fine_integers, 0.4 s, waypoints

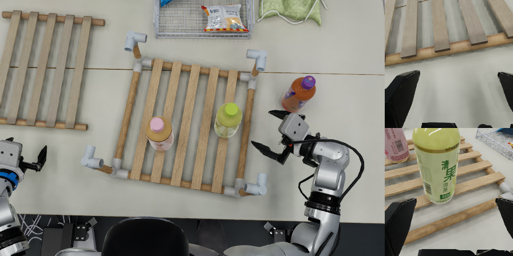R 303 -220 123, 48 77 -43, 85 -52 2, 82. L 274 365 48, 83 -9 -55, -20 -97 -15, 82. Camera 75 -54 947, 26 0 -96, 1 -100 0
30268,-21989,12270,-19979,-11331,-12768,8180,27429,36471,4841,-27025,3963,-14770,8180

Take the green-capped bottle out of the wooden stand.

29584,-18773,13989,-18555,-11464,-12741,8180,27430,36471,4842,-27025,3963,-14771,8180
